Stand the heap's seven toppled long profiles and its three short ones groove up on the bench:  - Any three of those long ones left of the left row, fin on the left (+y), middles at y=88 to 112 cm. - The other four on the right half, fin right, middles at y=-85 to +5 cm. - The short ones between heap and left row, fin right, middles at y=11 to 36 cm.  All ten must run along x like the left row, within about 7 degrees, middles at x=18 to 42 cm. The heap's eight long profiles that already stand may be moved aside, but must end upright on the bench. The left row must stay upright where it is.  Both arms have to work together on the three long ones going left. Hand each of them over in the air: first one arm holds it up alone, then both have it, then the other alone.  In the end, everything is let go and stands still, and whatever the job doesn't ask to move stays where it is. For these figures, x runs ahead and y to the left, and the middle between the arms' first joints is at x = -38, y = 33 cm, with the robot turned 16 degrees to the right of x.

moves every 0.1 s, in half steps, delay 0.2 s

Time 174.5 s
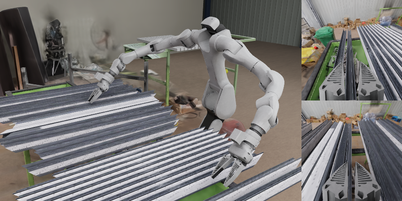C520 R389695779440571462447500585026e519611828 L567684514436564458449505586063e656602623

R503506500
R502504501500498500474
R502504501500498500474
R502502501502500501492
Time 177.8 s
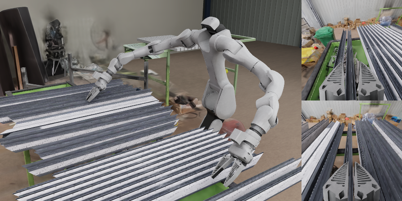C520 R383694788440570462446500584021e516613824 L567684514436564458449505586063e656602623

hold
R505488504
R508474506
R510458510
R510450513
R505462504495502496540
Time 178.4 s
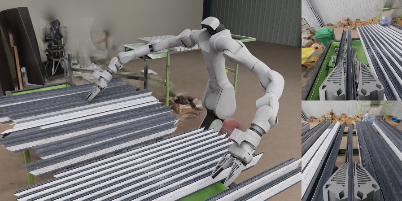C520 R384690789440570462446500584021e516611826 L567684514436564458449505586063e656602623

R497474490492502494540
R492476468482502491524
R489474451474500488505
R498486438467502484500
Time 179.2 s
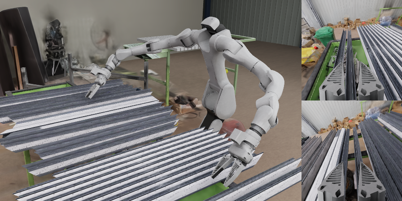C520 R387686774450563441450534579061e511612817 L567684514436564458449505586063e656602623

R515526471485502493500
R508510483491500498500
R503504492
hold
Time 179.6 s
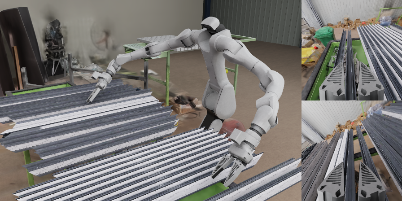C520 R390690769452559436451542576061e510615813 L567684514436564458449505586063e656602623

hold
hold
hold
R507524488
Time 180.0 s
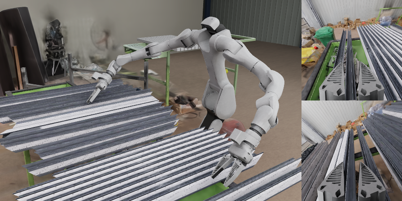C520 R390690769452559436451543576061e510616812 L567684514436564458449505586063e656602623

R512552474
R518564471
R518558473
R513542483
R509530489
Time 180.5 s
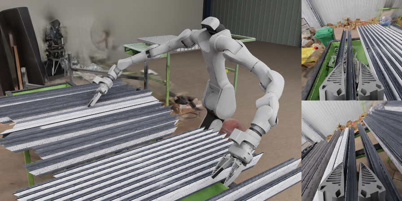C520 R392699764451559435451543576061e511620810 L567684514436564458449505586063e656602623

R504516495
R503510500
R503508502501500498460
R504506501501500498460
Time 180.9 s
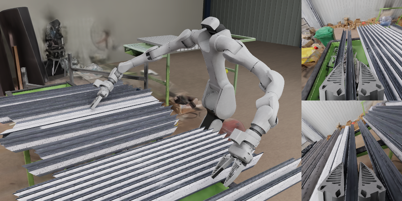C520 R392702762451558435451543576052e512622808 L567684514436564458449505586063e656602623

R503504500501500498460
R503502500501500498460
R503502500500500500460
R503502500500500500460
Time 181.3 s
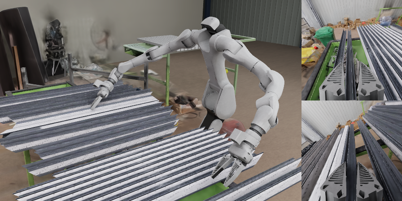C520 R393703762451559435451543576042e512622808 L567684514436564458449505586063e656602623

R502492501
R500480503
R494456508
R487434510
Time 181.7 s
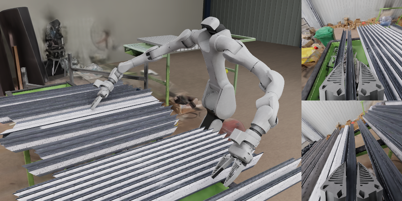C520 R393702763452560436451543576042e513621811 L567684514436564458449505586063e656602623

R481410515
R477394517
R475398519
R476408514
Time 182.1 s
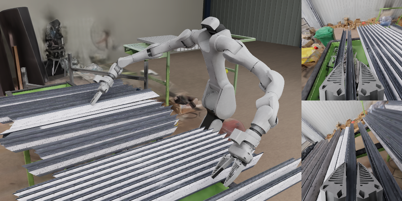C520 R393690765453560436452543576042e513616817 L567684514436564458449505586063e656602623

R480428510
R484442505
R486462502e495496496
R488472499e496500495
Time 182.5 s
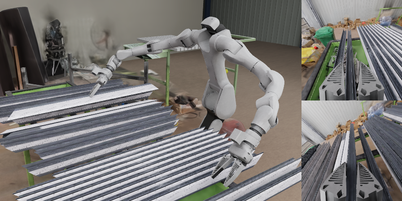C520 R391679768452560436452543576042e512611820 L567684514436564458449505586063e656602623

R498494496
hold
R496492499
R496492499
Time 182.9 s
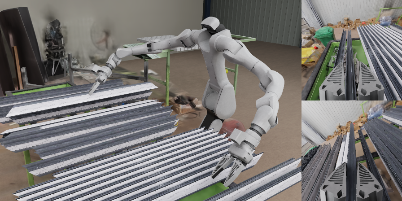C520 R390677768452559436452543576042e512611820 L567684514436564458449505586063e656602623

R496492499
R497494500
R497496500
hold
hold
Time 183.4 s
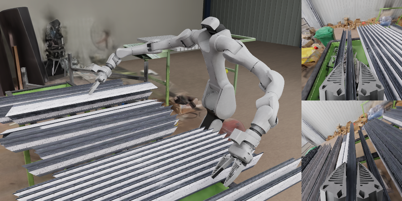C520 R390676767451559435451543576042e512611820 L567684514436564458449505586063e657602623

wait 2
L495498514498504503515
L486494527495508504515
R512498491498496499490 L474490553490516507509
R522494484495490496490 L463486570487522510500
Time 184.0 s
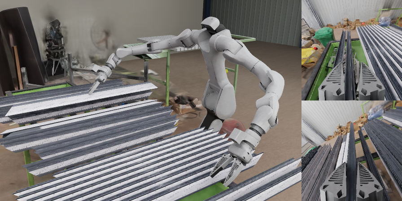C520 R390676767452559435451543576042e512611820 L564682518433562459453507588076e659604626

R549490469491482493490 L454484596485526513500
R565488459489478489490 L447478611482530514500
R587478446485474486490 L447478621481534515500
R600474443482472484490 L449480622481534515500
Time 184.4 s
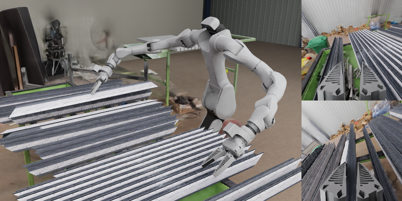C520 R398674762461557427445550568042e511611820 L555678534422552465467513593076e665607632

R608472442480472480490 L451478619481534515500
R607474446482474478490 L450476621479534517500
R607468446482476478490 L451474619479534517500
R610468449483478477490 L451472622479534517500
